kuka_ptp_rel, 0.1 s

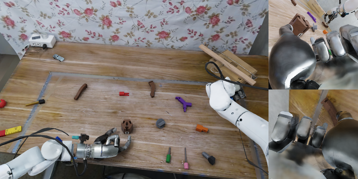R joints -5 -51 -75 -80 -55 -38 56, 602 -464 43, -16 -30 -94, -88 48 0, 32, tips 30 -138 246, 30 -179 245, 29 -143 144, 51 -138 138, 63 -148 117. L joints 45 58 57 -94 158 29 30, 429 45 46, 90 -43 -9, -43 -90 0, 61, tips -51 135 232, -49 208 231, -14 157 133, 6 159 130, 23 168 117. Camera 36 -36 891, 60 4 -80, 6 -100 0

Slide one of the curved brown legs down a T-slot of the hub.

R: PTP_REL {A1 0.13, A2 0.08, A3 -0.10, A4 0.04, A5 -0.09, A6 -0.10, A7 0.22}
R: GRIP(34.5)
L: GRIP(63.7)
